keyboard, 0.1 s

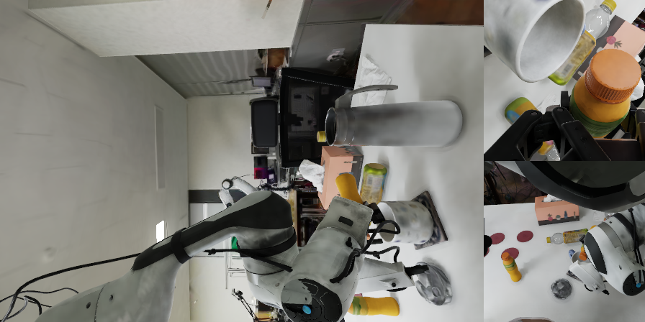R 595 230 -28, 77 51 -37, 62 -74 27, 47. Camera 386, 97 -7 -25, 7 100 0

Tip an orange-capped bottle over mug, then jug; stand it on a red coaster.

> d4 f1 s1 k2 x40
